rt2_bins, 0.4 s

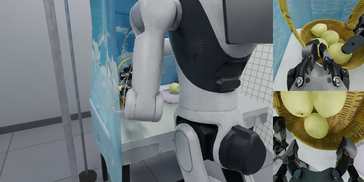R 450 78 99, 1 27 -96, 55 -81 -22, 105. L 437 177 108, 98 -10 -15, -10 -99 -1, 0. Camera -563 546 507, 85 -38 -35, -41 -91 0

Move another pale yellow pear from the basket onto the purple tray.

0 130 130 128 130 128 126 32 128 128 128 128 128 128 255
